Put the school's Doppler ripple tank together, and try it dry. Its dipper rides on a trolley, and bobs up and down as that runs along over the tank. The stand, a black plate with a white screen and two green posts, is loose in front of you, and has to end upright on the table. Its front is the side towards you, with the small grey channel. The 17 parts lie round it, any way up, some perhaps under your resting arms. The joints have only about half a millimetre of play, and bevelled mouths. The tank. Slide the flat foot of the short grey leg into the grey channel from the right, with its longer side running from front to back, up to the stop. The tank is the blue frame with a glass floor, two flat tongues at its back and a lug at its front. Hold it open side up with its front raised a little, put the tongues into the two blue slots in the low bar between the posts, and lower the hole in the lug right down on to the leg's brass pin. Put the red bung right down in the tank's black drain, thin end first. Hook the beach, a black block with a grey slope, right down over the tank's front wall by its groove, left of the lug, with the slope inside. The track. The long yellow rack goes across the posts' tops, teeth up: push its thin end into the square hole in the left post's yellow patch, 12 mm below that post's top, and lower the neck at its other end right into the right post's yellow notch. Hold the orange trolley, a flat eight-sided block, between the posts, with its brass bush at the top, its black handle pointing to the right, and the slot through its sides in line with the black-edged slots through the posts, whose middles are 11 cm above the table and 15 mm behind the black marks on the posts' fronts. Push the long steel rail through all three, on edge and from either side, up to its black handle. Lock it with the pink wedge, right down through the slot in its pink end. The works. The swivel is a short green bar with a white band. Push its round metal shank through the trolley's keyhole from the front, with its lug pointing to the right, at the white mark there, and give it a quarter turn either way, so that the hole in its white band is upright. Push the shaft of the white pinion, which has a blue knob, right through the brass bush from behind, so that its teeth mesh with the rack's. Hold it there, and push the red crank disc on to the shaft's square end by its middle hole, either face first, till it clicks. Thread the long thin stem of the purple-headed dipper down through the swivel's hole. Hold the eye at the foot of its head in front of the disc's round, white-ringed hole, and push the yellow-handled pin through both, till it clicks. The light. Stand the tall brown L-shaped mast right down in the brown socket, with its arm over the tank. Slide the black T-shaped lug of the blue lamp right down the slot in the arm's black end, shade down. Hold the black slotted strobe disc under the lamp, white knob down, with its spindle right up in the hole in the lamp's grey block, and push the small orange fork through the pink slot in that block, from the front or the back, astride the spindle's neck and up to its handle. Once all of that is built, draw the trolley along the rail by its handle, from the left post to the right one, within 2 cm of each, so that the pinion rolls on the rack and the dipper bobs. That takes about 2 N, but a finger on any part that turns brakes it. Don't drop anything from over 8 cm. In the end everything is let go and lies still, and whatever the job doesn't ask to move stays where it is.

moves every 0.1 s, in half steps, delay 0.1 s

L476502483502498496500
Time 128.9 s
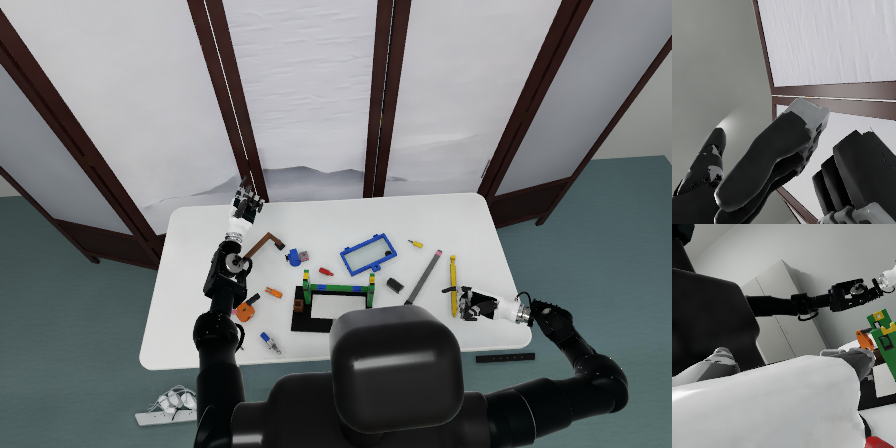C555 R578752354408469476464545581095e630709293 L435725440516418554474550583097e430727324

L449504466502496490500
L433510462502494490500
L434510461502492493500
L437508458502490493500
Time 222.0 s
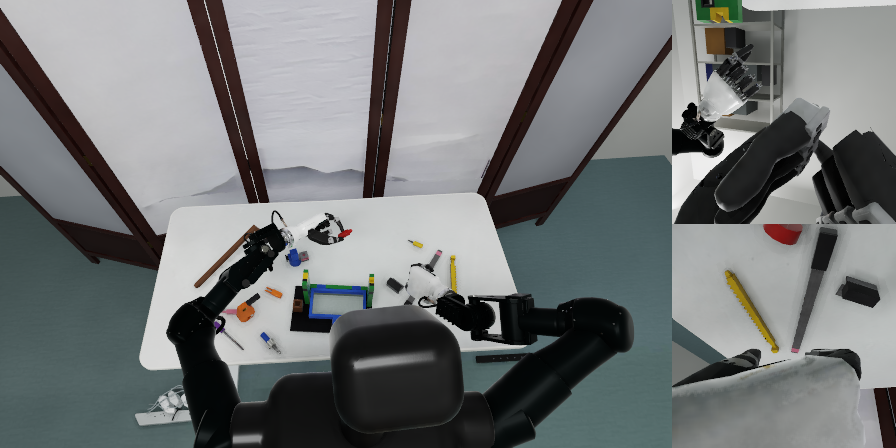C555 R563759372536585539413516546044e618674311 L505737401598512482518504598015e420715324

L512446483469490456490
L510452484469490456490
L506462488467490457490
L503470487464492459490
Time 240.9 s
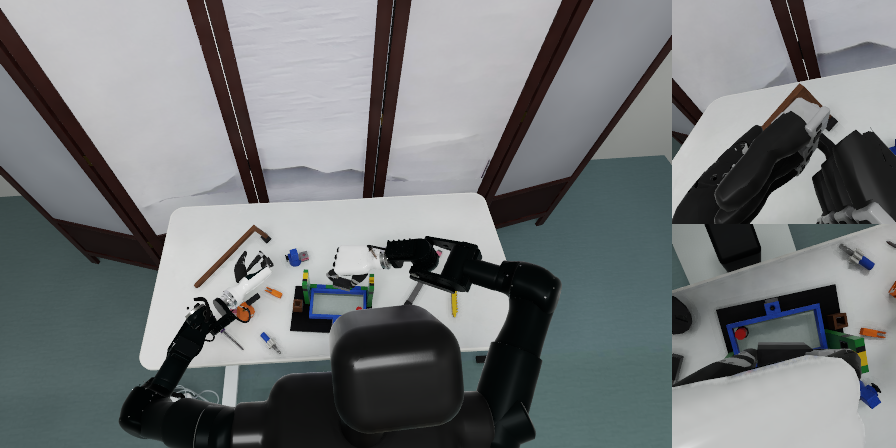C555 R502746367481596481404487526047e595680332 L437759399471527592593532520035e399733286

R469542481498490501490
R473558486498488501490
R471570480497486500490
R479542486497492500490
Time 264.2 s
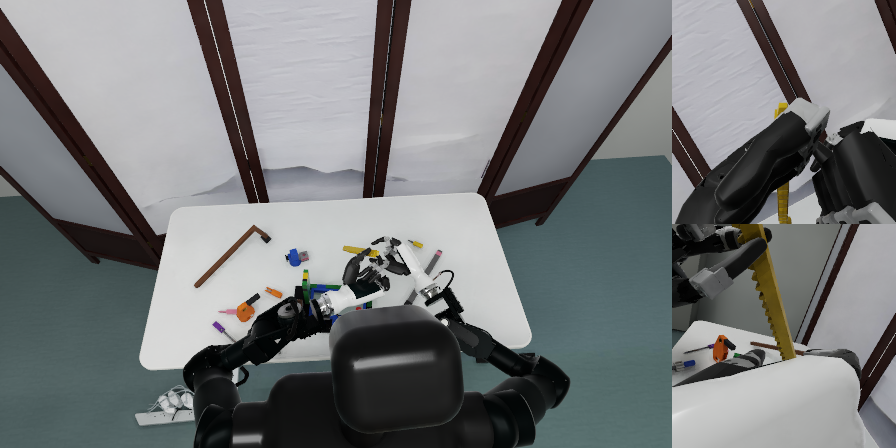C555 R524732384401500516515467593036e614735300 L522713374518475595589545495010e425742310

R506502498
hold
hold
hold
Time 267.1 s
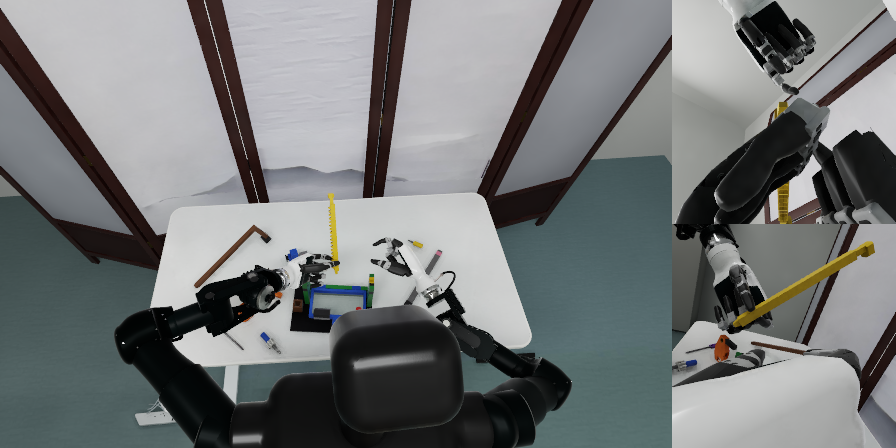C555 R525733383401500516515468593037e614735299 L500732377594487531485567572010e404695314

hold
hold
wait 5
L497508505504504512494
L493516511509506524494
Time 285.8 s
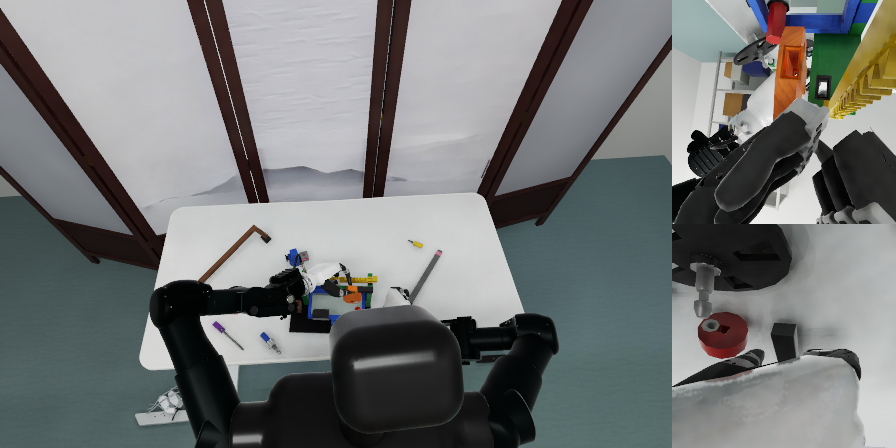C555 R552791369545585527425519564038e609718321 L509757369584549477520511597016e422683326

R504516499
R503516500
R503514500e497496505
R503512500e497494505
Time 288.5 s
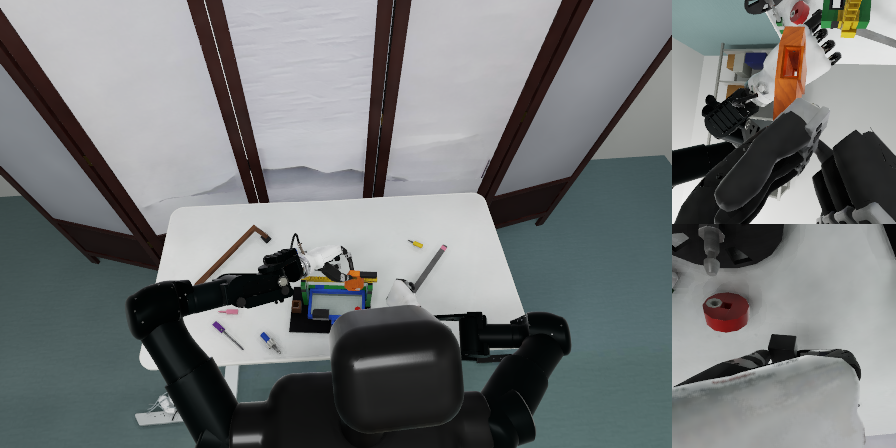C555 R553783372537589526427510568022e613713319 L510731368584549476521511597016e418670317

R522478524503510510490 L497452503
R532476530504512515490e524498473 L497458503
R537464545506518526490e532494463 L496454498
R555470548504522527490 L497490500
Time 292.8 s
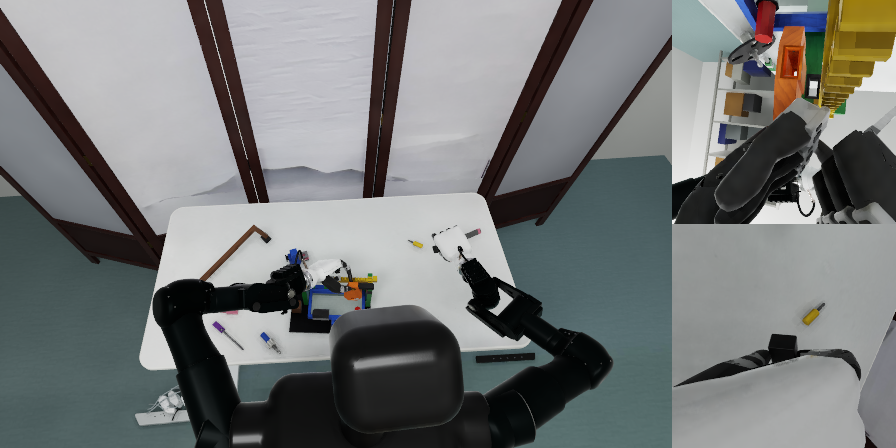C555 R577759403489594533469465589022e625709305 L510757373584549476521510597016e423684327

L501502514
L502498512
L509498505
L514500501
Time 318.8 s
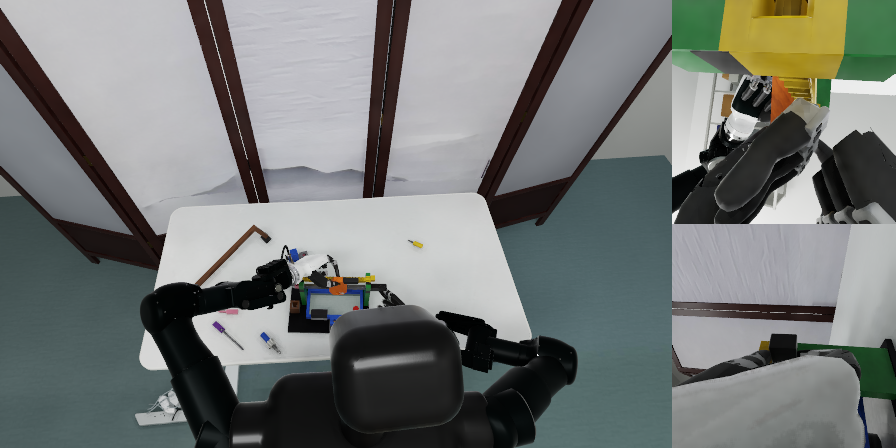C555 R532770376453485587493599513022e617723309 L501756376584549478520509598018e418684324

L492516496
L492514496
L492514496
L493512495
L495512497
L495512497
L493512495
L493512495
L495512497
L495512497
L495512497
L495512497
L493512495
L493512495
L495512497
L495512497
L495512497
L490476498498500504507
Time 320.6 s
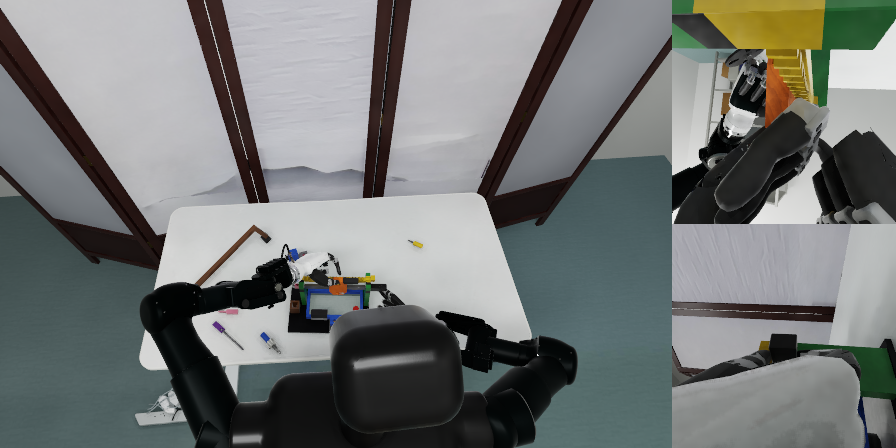C555 R532770376453485587493599513022e617723309 L501756377585549479520508598020e418683323

L487438497497500505507
L466434499502498509505
L443456497505498516500
L459480497503498513500
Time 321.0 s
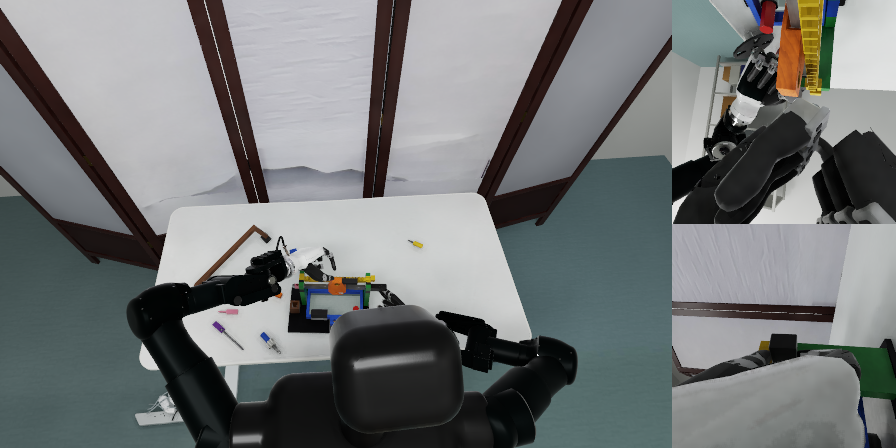C555 R532770376453485587493599513022e617723309 L496747376581554479518511598023e415677319

L459490497503498510500
L441504491503498516500
L428504494502496519500
L455500495502498512500
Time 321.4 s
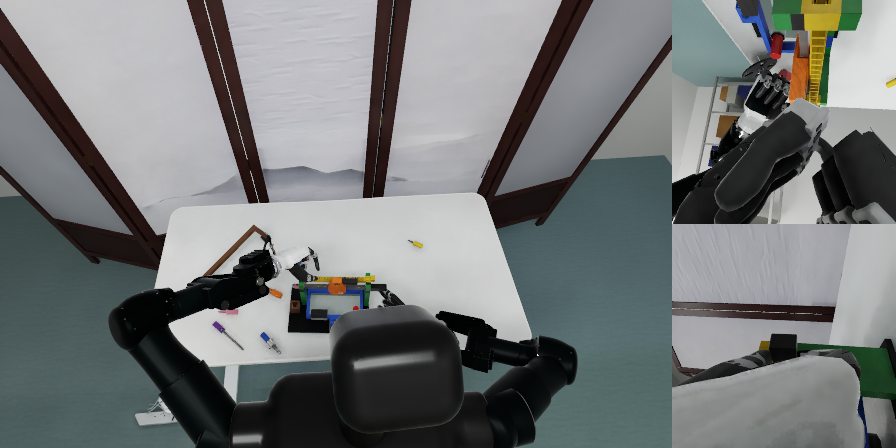C555 R532770376453485587493599513022e617723309 L485746375575563481515511598023e411673314

L457508494504498512500
L444522491504500517500
L434524492502498519500
L457514494502498512500
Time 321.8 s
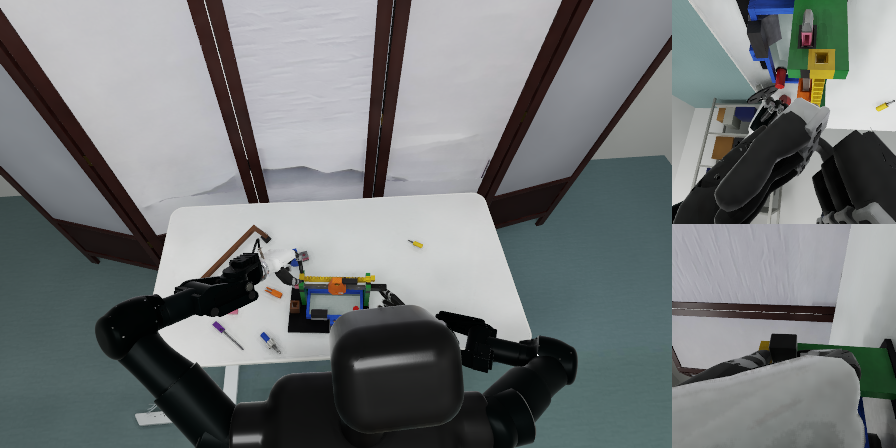C555 R532770376453485587493599513022e617723309 L473749374568572484513510599023e408671309

L459514494502498512500
L445524493503498516500
L436528491502496519500e479510481
L458518493502498512500
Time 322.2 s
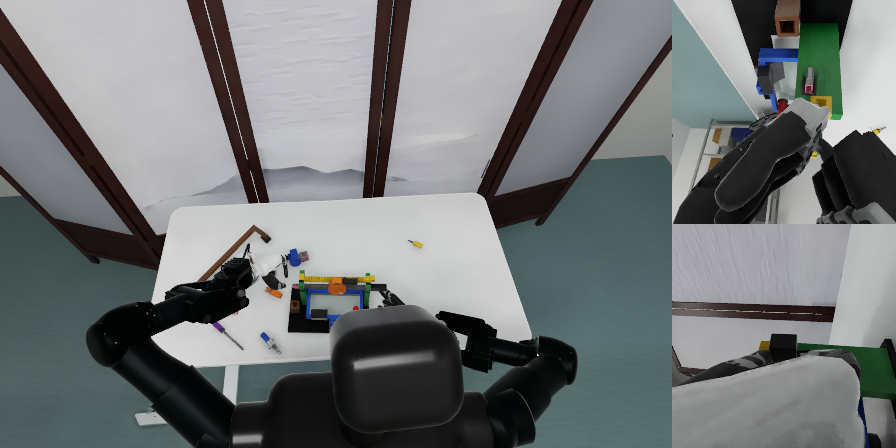C555 R532770376453485587493599513022e617723309 L462753373560579487510509599023e405671306

L458520493500498510500
L444526491500498516500
L436530491501496517500
L458518493502498512500
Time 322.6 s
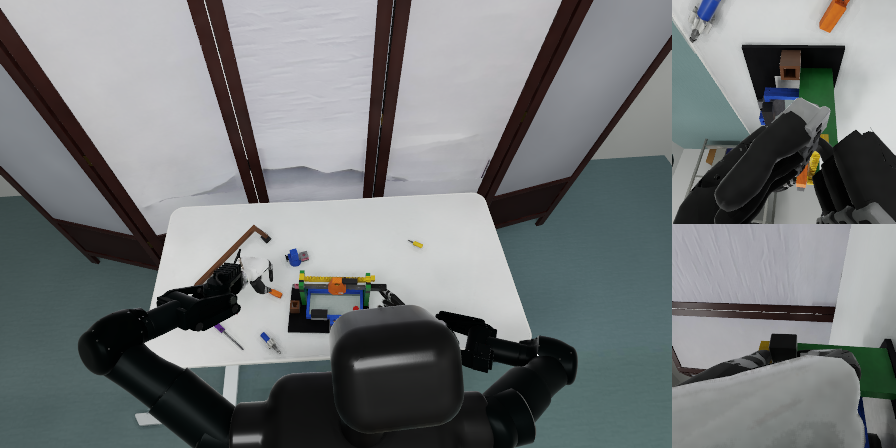C555 R532770376453485587493599513022e617723309 L452758372551585489508508599023e402673303

L458520493502498512500
L445528493503498516500
L438532491502496519500
L461522493500498513500
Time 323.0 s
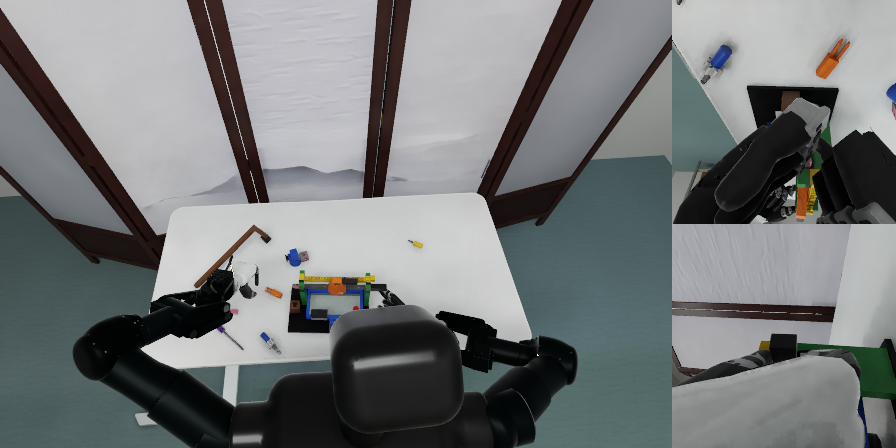C555 R532770376453485587493599513022e617723309 L441763371542590492505507600024e401673301

L464526493500498510500
L450538492503498516500
L440546490502496519500
L464530493500498513500
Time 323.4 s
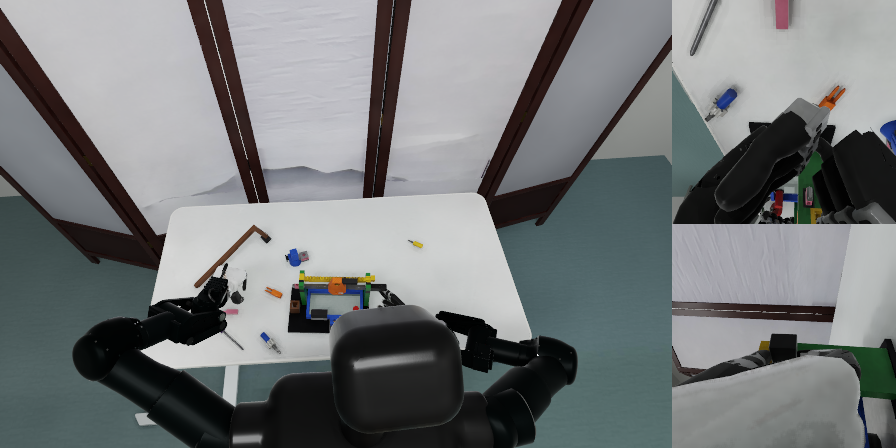C555 R532770376453485587493599513022e617723309 L431769370532595494503505600024e400675301

L469534494500498513500
L462542495503500516500
L461548490499498514500
L469538494499498511500
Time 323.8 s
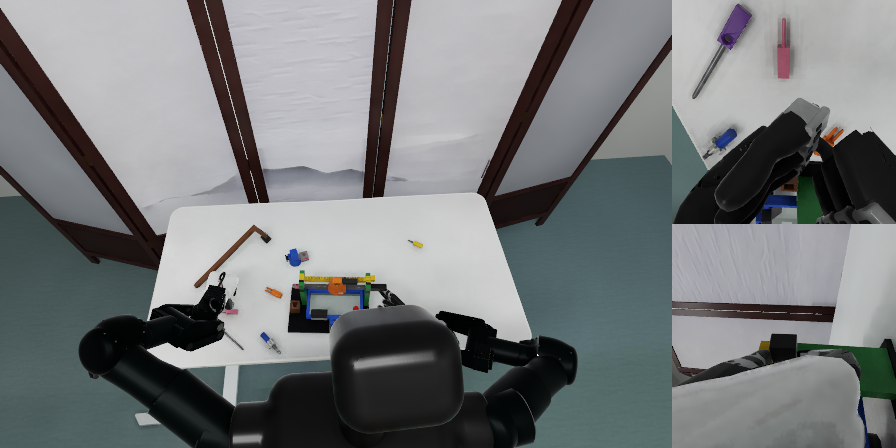C555 R532770376453485587493599513022e617723309 L423776369522597496501504600024e400677304

L483524495501500507500
L493522495
L497526497500500503500e517504525
L496526495e520504528
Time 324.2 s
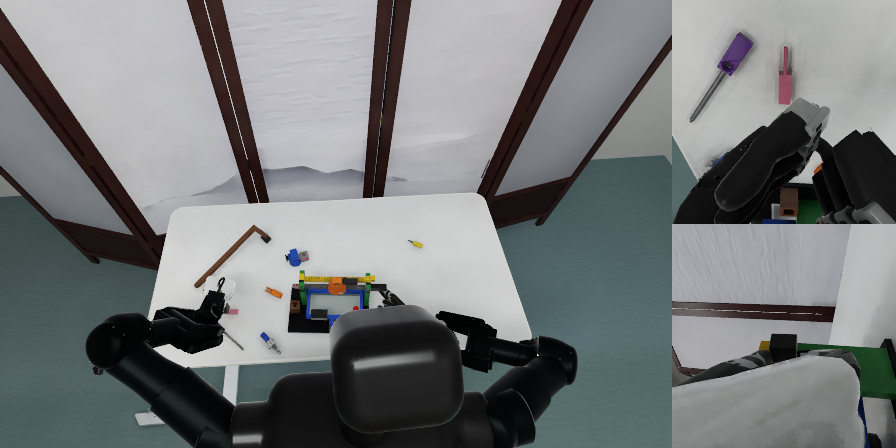C555 R532770376453485587493599513022e617723309 L419781369518598497499503600024e401680307

L501518502498502504500
L500516500
L499518498
L499518498501500502500
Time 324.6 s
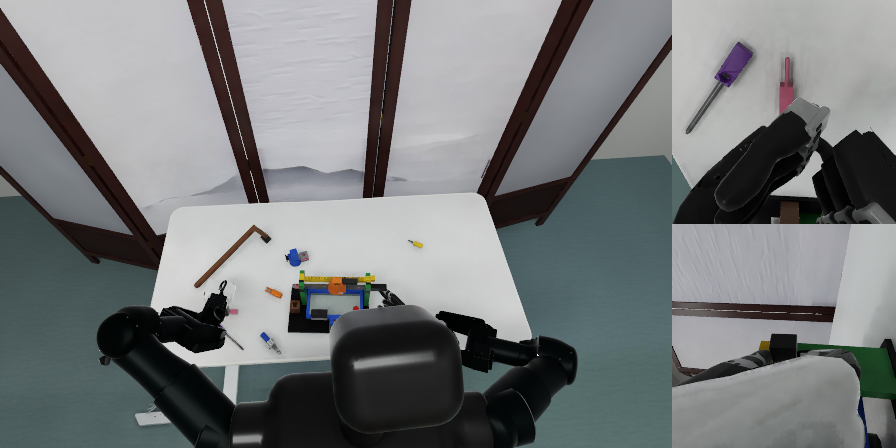C555 R532770376453485587493599513022e617723309 L418785369516599496499504600024e404681311

L499516498
L500512497
L502506499e513496513
Le513494513
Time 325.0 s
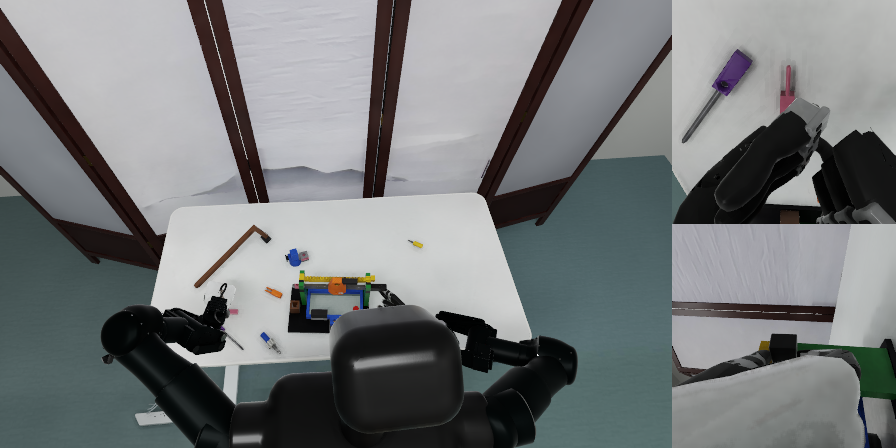C555 R532770376453485587493599513022e617723309 L418788368516599497499503600024e404683312

L505498503
hold
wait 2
L503516500
L504528499
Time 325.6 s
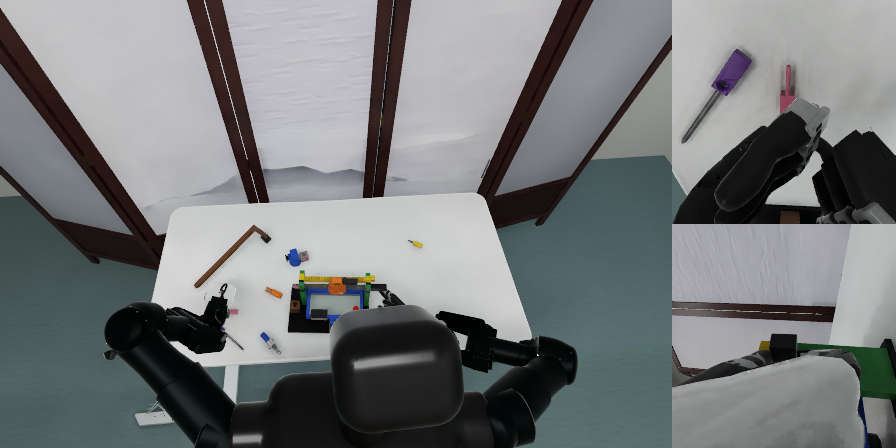C555 R532770376453485587493599513022e617723309 L418788368516599497499503600024e406682313

L503530497
L502518499
L502514499
L503514500
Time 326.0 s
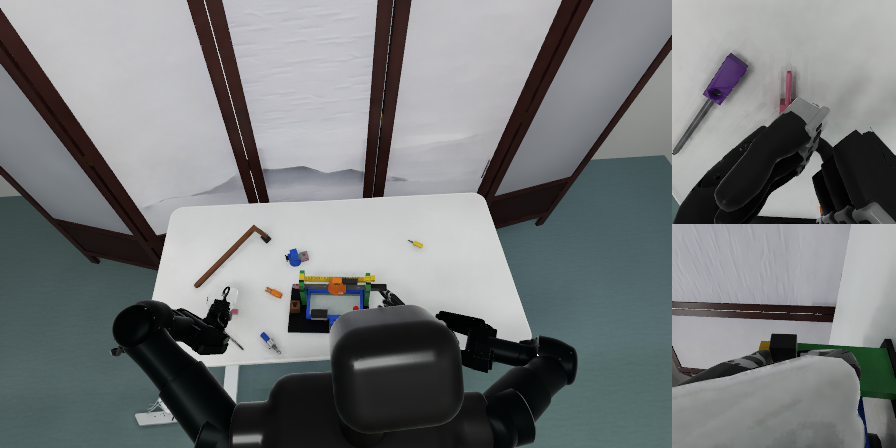C555 R532770376453485587493599513022e617723309 L419792368516599497499503600024e407686316

L502516499
L502516499
L502512499
L503510500
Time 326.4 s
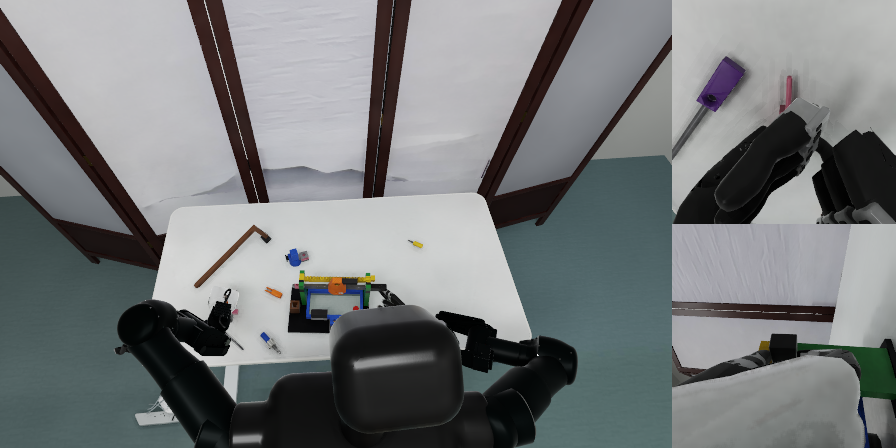C555 R532770376453485587493599513022e617723309 L419795368516599497499503600024e408688317

L501510502
L501508502
L500500500
L500500500
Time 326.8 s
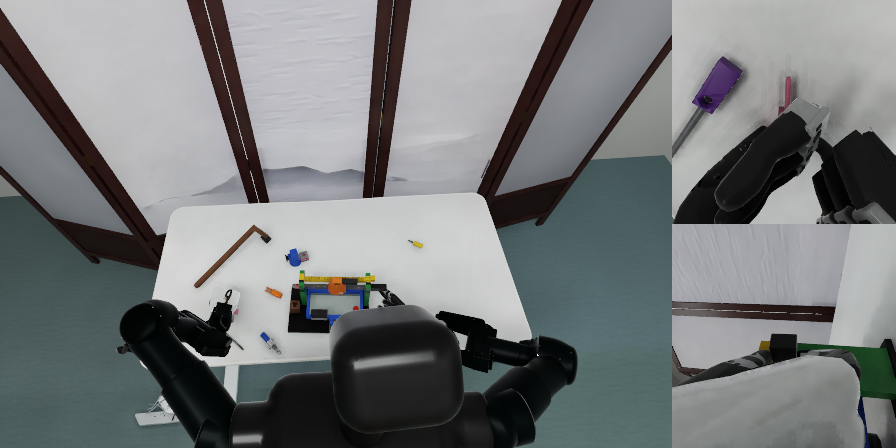C555 R532770376453485587493599513022e617723309 L419796368516599497499503600023e408689317

L496494501
L499492498
L500494500e497496497
hold
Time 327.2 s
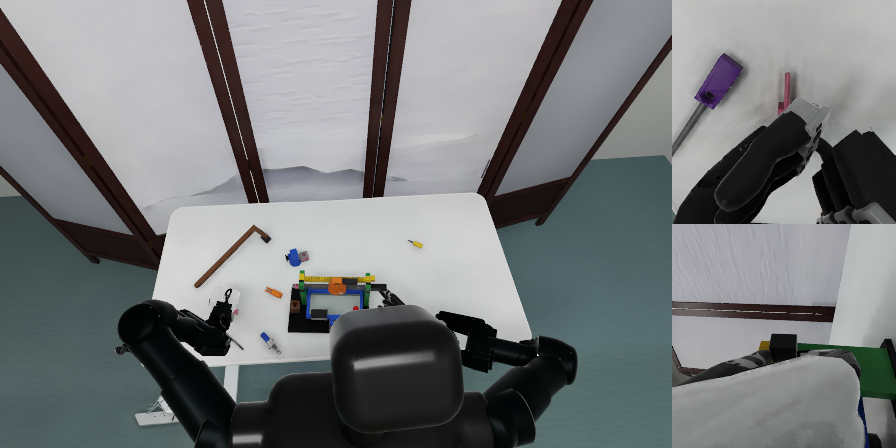C555 R532770376453485587493599513022e617723309 L419795368516599497499503600024e408688317

hold
hold
hold
L500502500500502500489
L498504501503504500489
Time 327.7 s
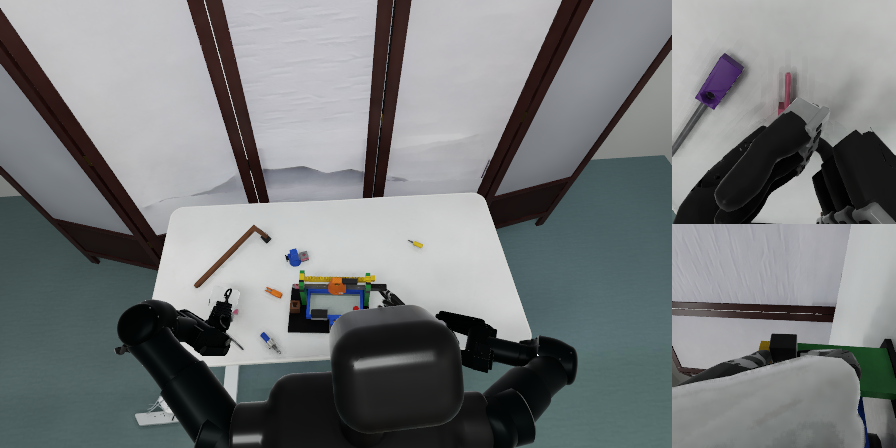C555 R532770376453485587493599513022e617723309 L419795368516599497500503600023e408688317

L498504501
hold
hold
hold
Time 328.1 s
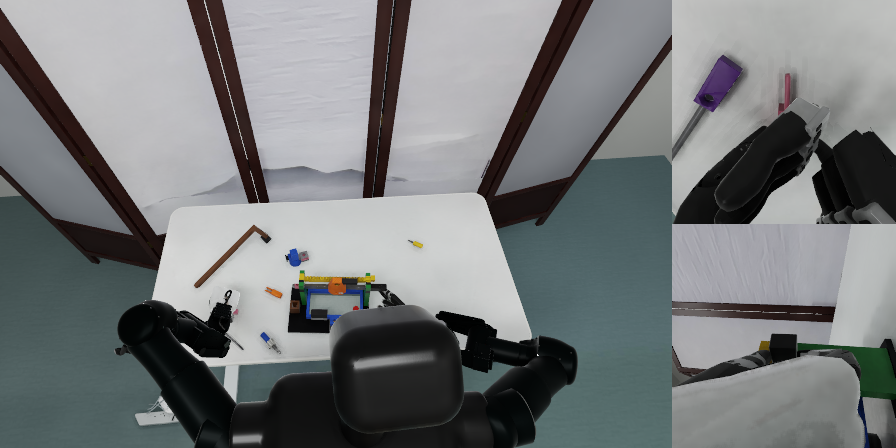C555 R532770376453485587493599513022e617723309 L419795368516599498501502600019e407688317

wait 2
L500500500500500500484
L500500500500500500484
L500500500500500500494
L500500500500500500494
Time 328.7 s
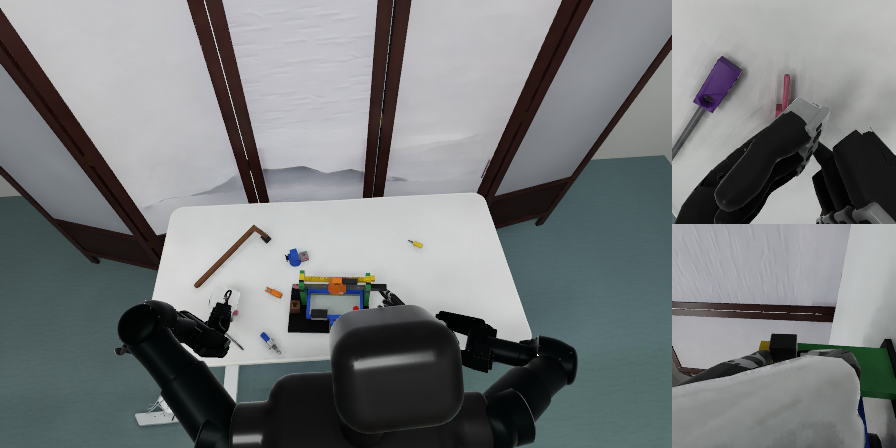C555 R532770376453485587493599513022e617723309 L419795368516599498501502600011e407688317

L500500500500500500494
hold
hold
hold
hold
R497500500
R494500499
R496500501
R496500501
R494500499
R494500499
R496500498
R496500498
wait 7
L500498500500500500514
L500496500500500500514
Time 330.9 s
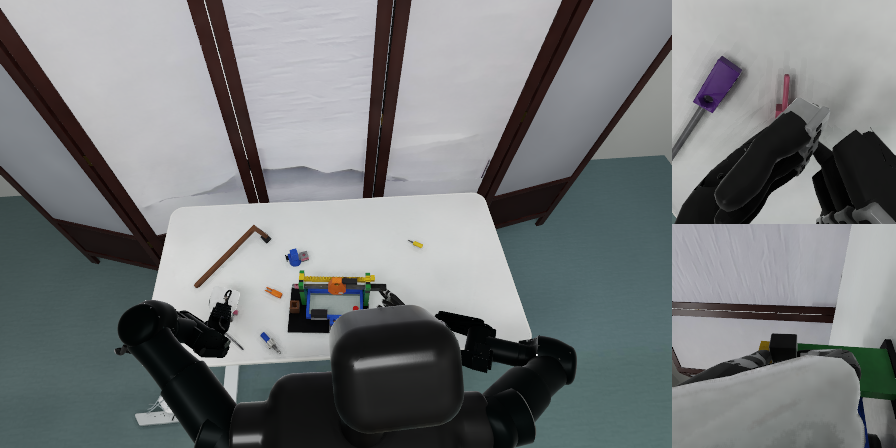C555 R532770376453485587494599513022e617724309 L419795368516599498501502600011e407688317

L500498500497500500508
hold
L498500501497500500500
L498502501494500499500
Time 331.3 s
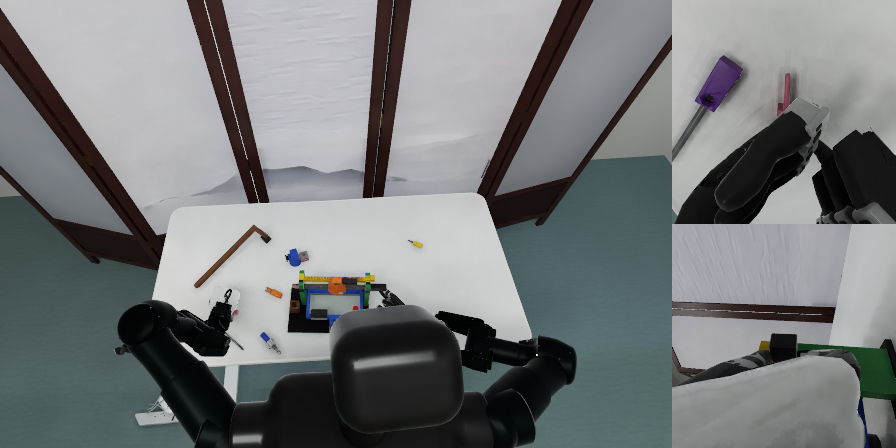C555 R532770376453485587494599513022e617724309 L419796368516599496501503600014e408688317

hold
hold
hold
hold
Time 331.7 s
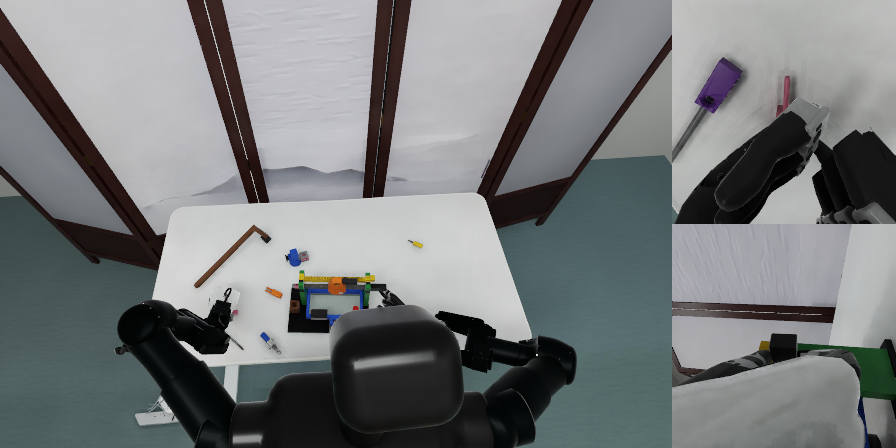C555 R532770376453485587494599513022e617724309 L419796368516599495501505600014e408688317

hold
hold
hold
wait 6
L500500500500500500483
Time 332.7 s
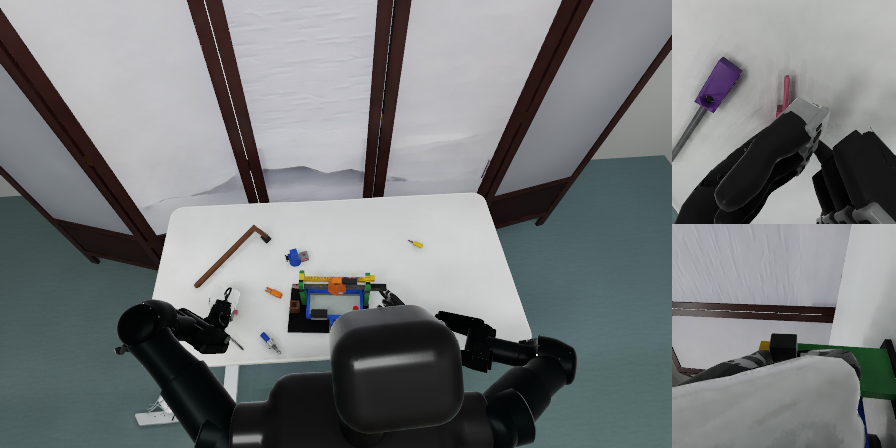C555 R532770376453485587494599513022e617724309 L419796368516599494501506600014e408688317

L500500500500500500483
L500500500500500500493
L500500500500500500493
L500500500500500500493
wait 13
L498472501
L496446501
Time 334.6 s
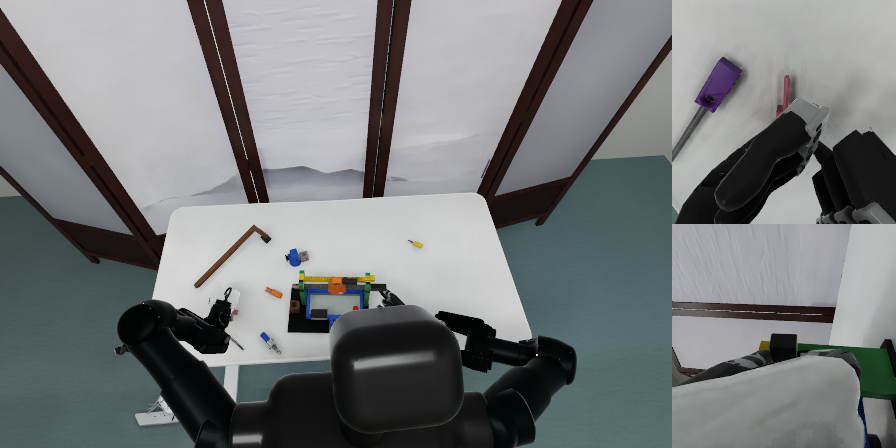C555 R532770376453485587494599513022e617724309 L419795368516599494501506600012e407687316

L509430505502498483493
L525428508502498465493
L539430512503496453493
L550434514503496446493
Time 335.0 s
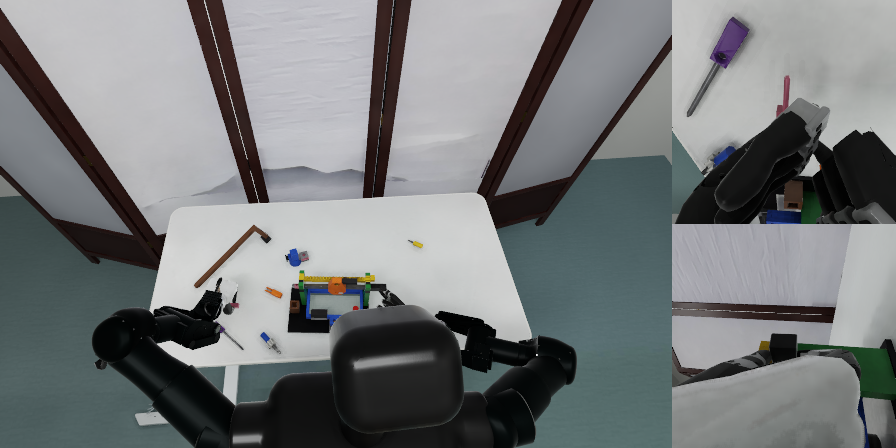C555 R532770376453485587494599513022e617724309 L424782369533594493502506600012e402680308

L554440515503496443493
L553444514501496445493
L556450509500498446493
L556452509501498445493
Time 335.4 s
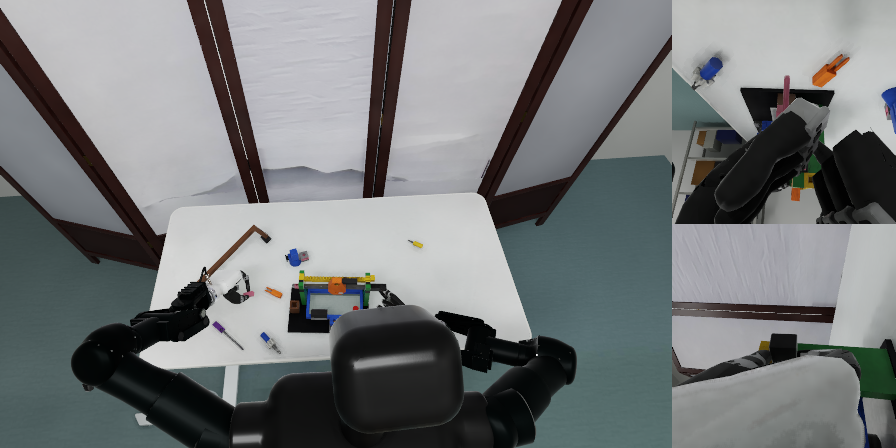C555 R532770376453485587494599513022e617724309 L437769372569572495503504600011e397680300

L558454507499496444493
L558458507497496446493
L560458508500498446493
L563460505499500444493
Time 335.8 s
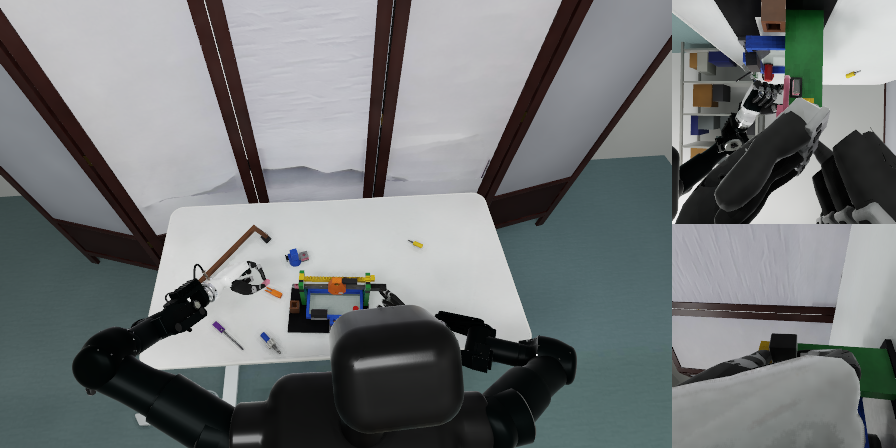C555 R532770376453485587494599513022e617724309 L450757375593537498502501600011e396684300

L565462504497500446493
L565462504497500446493
L562470503498500450493e503558516
L557480503497500458493e503564513
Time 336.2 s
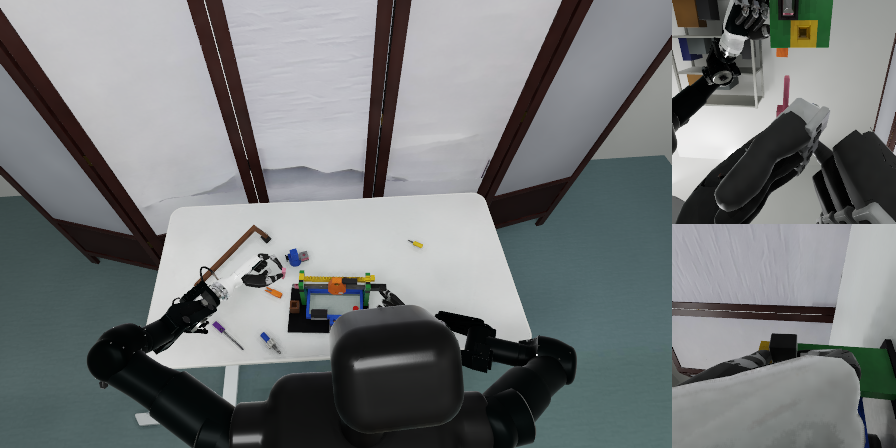C555 R532770376453485587494599513022e617724309 L464745377600497498502499600011e397692304

L529512497495500478493
L513526494496502495493
L506520498
L504516499e495528491
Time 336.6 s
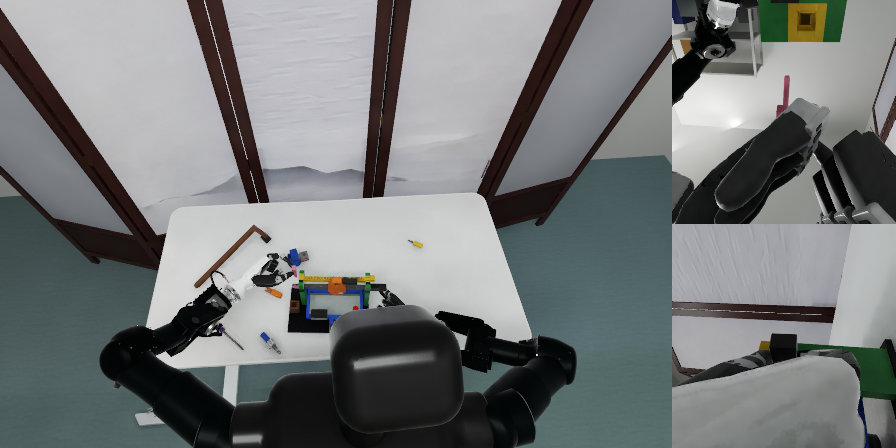C555 R532770376453485587494599513022e617724309 L470745378599483498502500600011e397700306

L502512499e493524488
L493516495
L497508497
L499504498
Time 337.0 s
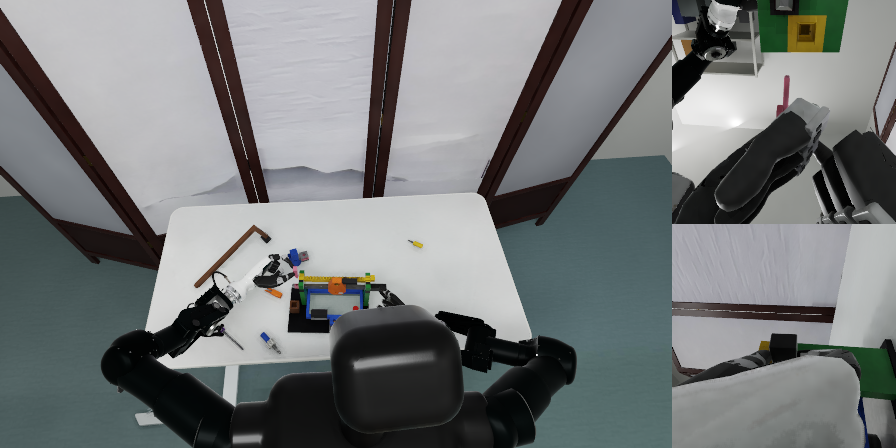C555 R532770376453485587494599513022e617724309 L470746378598483498502500600011e397703305

L499504498
L499504498
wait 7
L497502500497500497493
L494504499496502495493
L496502501
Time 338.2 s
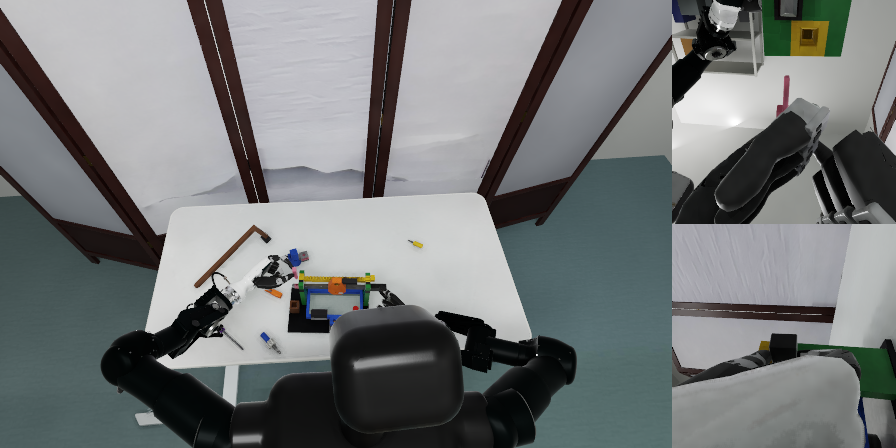C555 R532770376453485587494599513022e617724309 L469747377598482498503502600011e397703305

Le498510494
Le498510494
hold
hold
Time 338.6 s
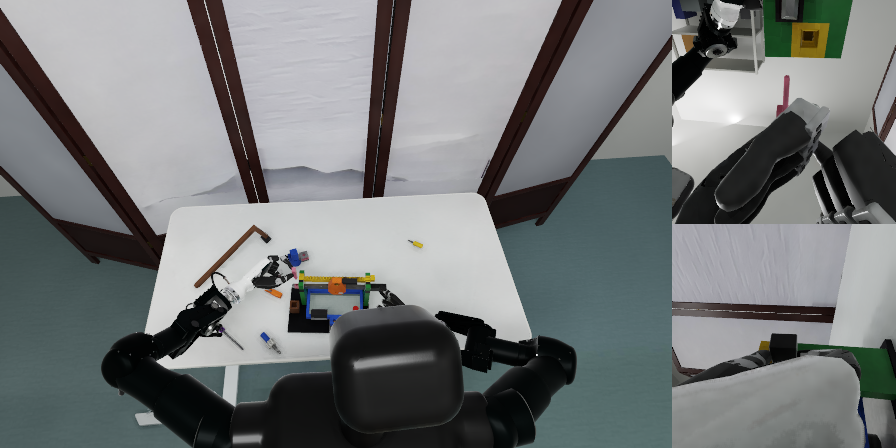C555 R532770376453485587494599513022e617724309 L469748377598481497503502600011e396704304

hold
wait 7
L500506500
L500510500
L502514499
